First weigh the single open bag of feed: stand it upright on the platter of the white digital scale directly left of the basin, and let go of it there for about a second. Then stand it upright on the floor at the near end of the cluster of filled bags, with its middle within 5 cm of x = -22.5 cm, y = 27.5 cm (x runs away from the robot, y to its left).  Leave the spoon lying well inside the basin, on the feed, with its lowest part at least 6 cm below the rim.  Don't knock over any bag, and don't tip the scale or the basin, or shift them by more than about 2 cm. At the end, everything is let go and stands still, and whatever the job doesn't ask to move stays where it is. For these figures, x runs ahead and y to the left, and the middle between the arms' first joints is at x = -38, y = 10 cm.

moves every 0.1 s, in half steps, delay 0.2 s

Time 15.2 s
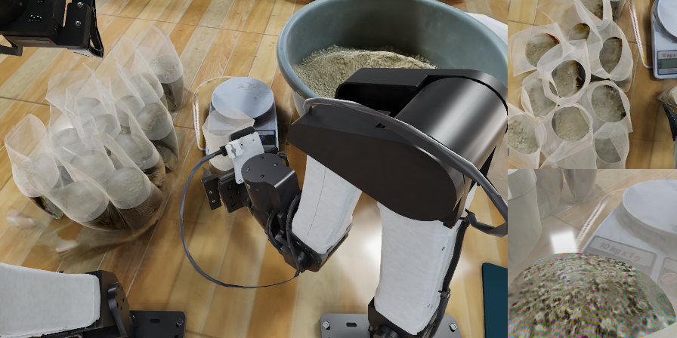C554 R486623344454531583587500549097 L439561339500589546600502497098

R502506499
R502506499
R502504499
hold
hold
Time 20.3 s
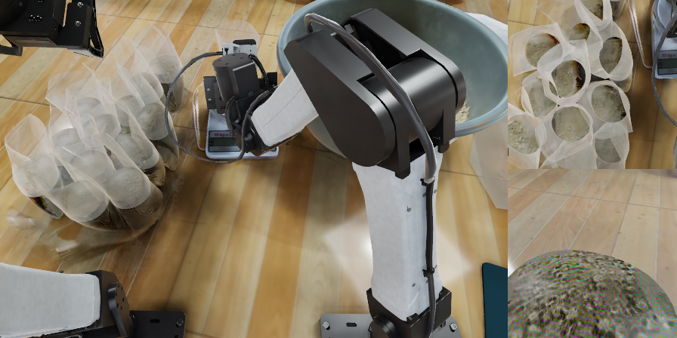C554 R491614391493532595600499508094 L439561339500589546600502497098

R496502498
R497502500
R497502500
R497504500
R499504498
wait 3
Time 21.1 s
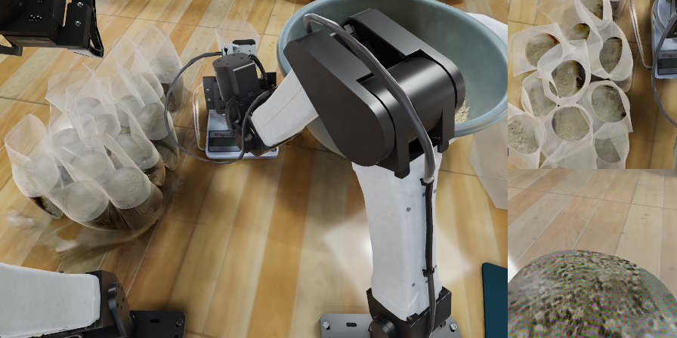C554 R490614391491532594600500509094 L439561339500589546600502497098

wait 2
R502502499499500498495
R502502499499500498495
R502502499499500498490
R502502499499500498490
R502502499499500498490
R502502499499500498490
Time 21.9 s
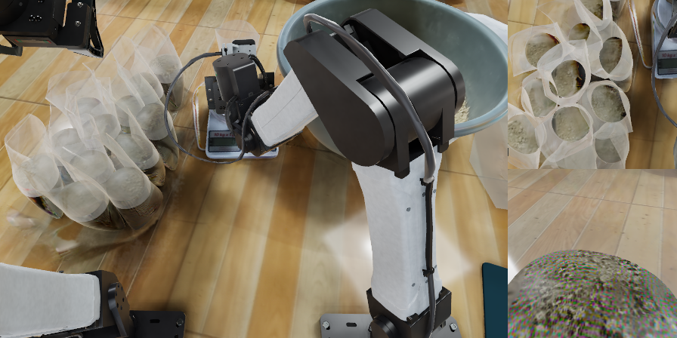C554 R490614391491532594600500509084 L439561339500589546600502497098

R502502499499500498490
R502502499500500500490
R502502499500502500490
R500502497500500500490
R500502497500500500495
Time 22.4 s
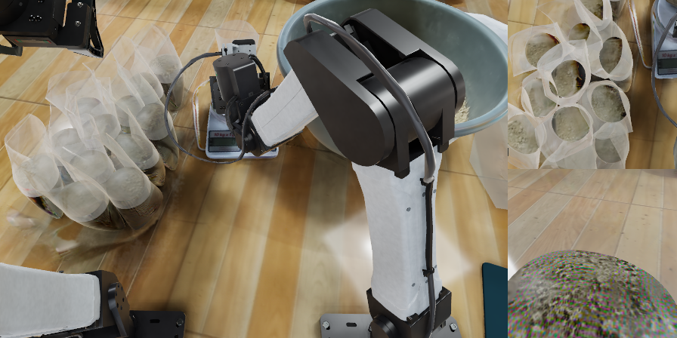C554 R490614391491532594600499509068 L439561339500589546600502497098

R502502499500502500495
R497480490500500500495
R496458483500498500505
R492456440500486500500
R483454397500474500500
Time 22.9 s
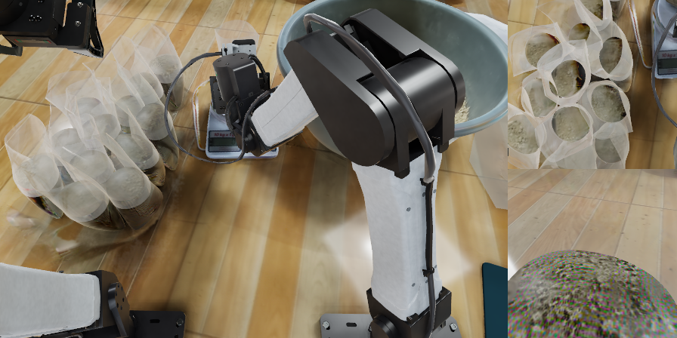C554 R490614391491532594600499509068 L439561339500589546600502497098

R467454364504460502500
R453454357507452507500
R448452358510450510500
R449452359511448512500
R444448363515448514500
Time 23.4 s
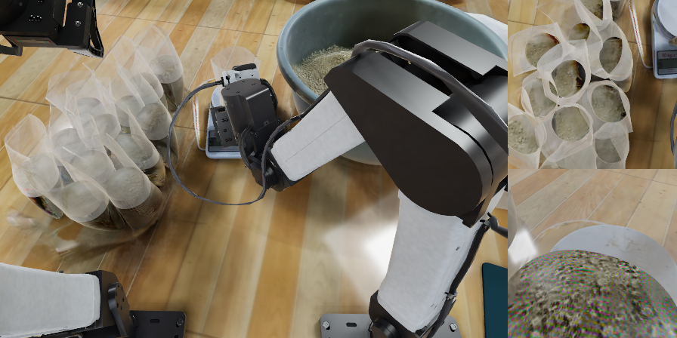C554 R489615364474540588595496530068 L439561339500589546600502497098

R438440368517448517500
R424442372519448521500
R415448374517446520500
R406458381515446521500
R401464384512446521500
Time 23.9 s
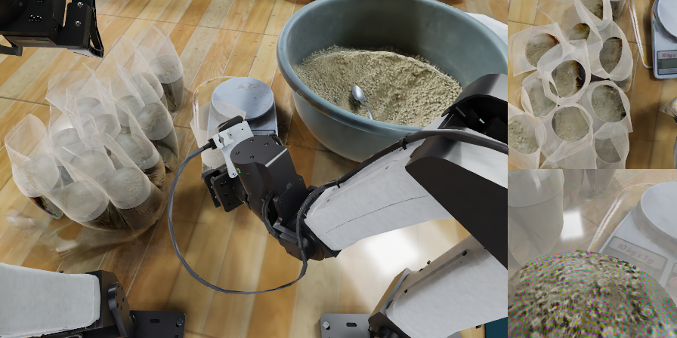C554 R481617333446542573579497561068 L439561339500589546600502497098

R392470390512448524500
R388482393511448522500
R405502425509460520500
R422508455509472523500
R442494487510486527500
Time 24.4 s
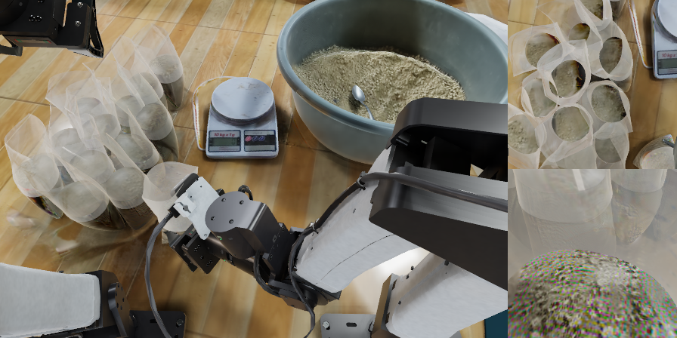C554 R465625309424543549553497584068 L439561339500589546600502497098

R460500489507490520500
R479500488504492509500
R485500486501492504500
R488500486498492501500
R488500486498492501500
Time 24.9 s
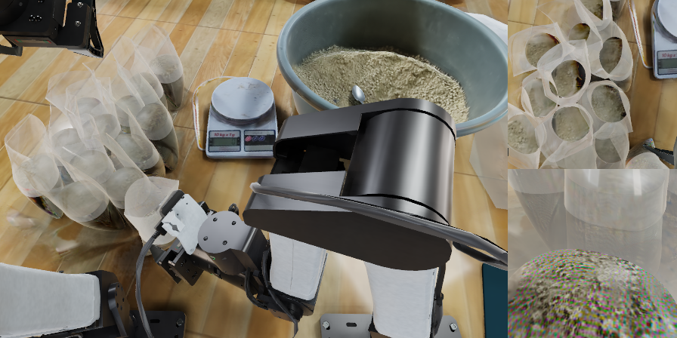C554 R459625309419532549551499586068 L439561339500589546600502497098

R488500486498492501500
R488500486498492501500
R489500488498494501500
R491500491
R494500495
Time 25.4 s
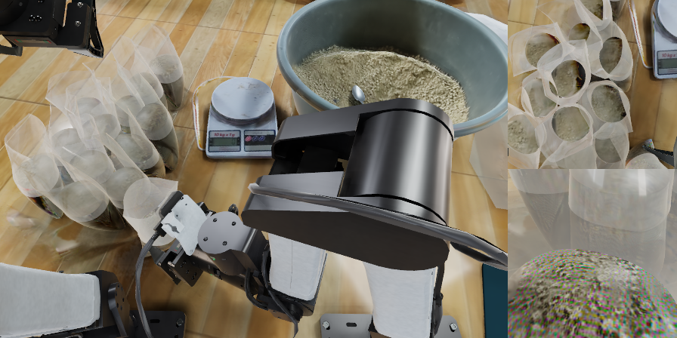C554 R458625308418531547550499587068 L439561339500589546600502497098

hold
hold
hold
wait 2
R501500502500502500528
R501500502500502500528
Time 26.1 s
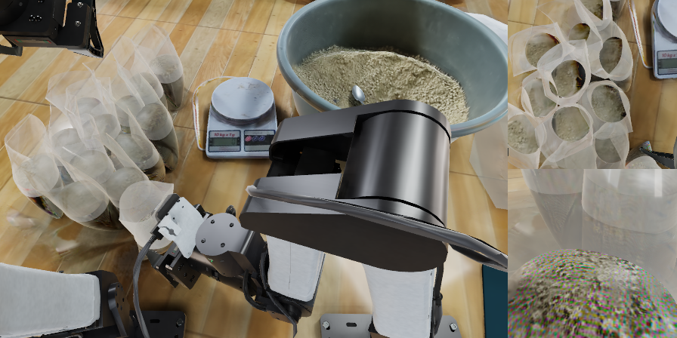C554 R457625307417531546548499588068 L439561339500589546600502497098

R501500504500502500517
R502498506
R502496506
R502498506
R519488496
R534478486
R549464475499500496500
R549448472498502494500
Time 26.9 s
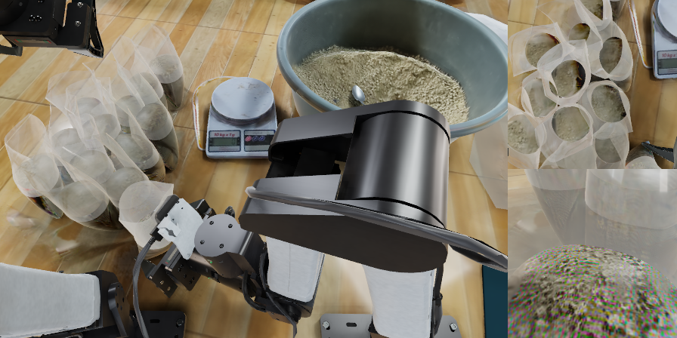C554 R459626306417533545548500588095 L439561339500589546600502497098

R541450475496502491500
R540472477492502481500
R544502479488504472500
R543512477486504466500
R538504481487504468500
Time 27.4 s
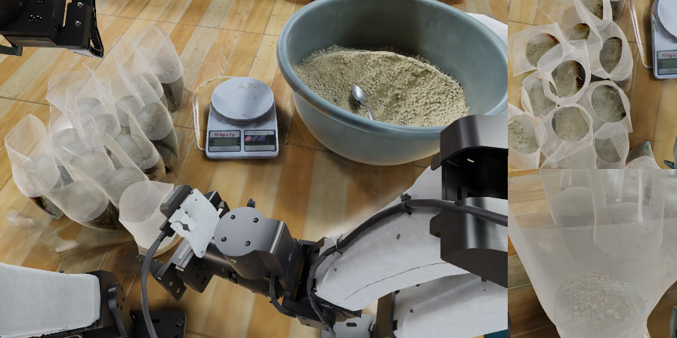C554 R465611301416532544547501588095 L439561339500589546600502497098

R533494481488504469500
R529502489493504476500
R524516493493504480500
R519524499497504485500
R513512501499502491500
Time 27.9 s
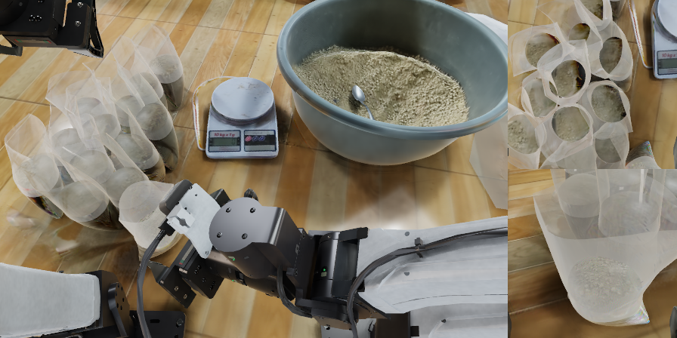C554 R469609298421545542547501588095 L439561339500589546600502497098

R506500501
R502494503
R500490503
R500488503
R497488502
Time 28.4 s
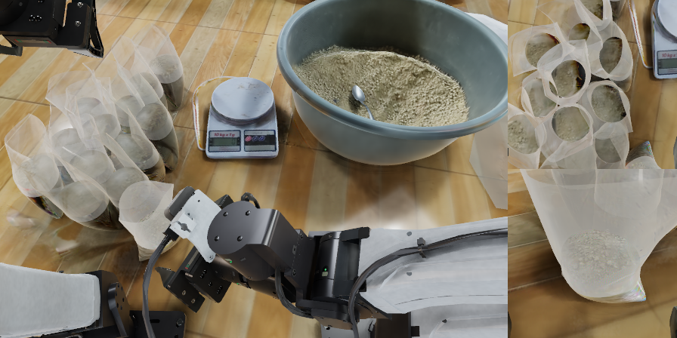C554 R471612297423549541547500588095 L439561339500589546600502497098

R497492502
R497494502
R497496500
hold
hold
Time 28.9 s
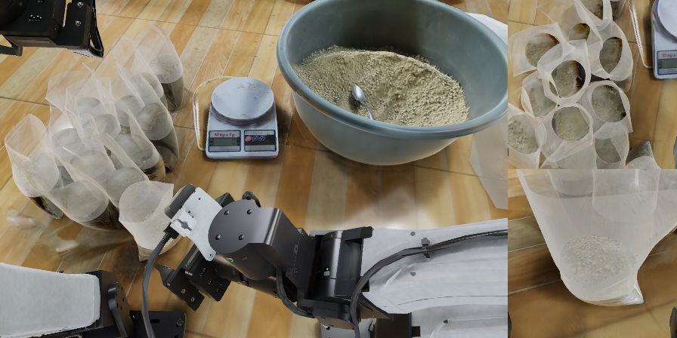C554 R470610298423548542548500588095 L439561339500589546600502497098

hold
hold
hold
hold
hold
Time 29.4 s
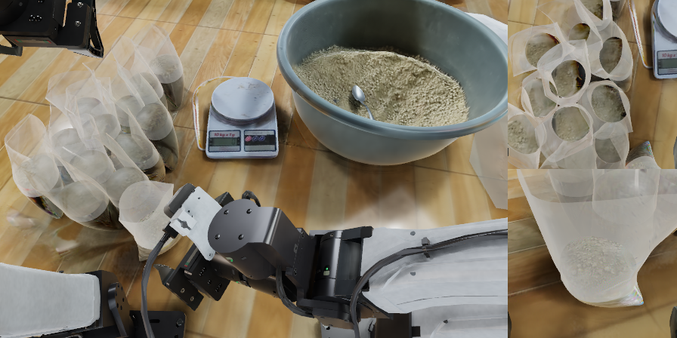C554 R470610298423548542548500588095 L439561339500589546600502497098

hold
hold
hold
hold
hold
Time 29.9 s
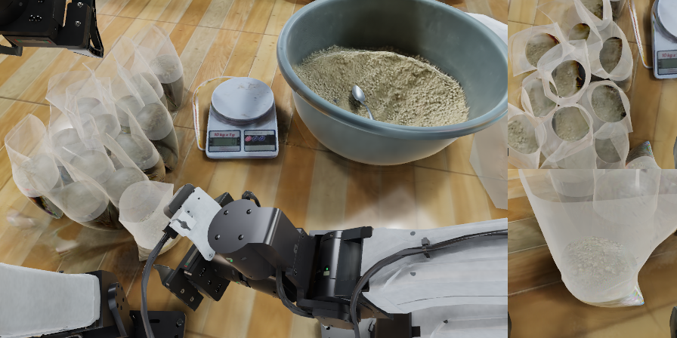C554 R470610298423548542548500588095 L439561339500589546600502497098

hold
hold
hold
hold
hold
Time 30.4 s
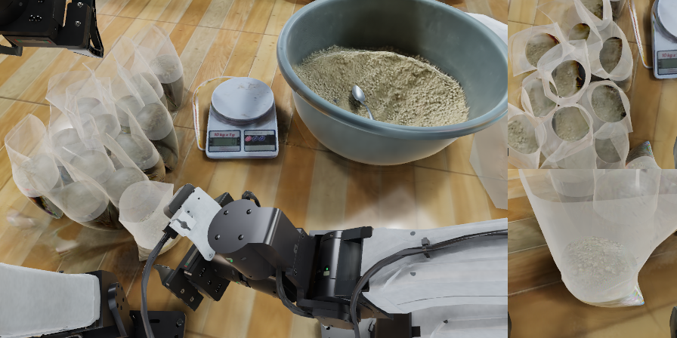C554 R470610298423548542548500588095 L439561339500589546600502497098

done
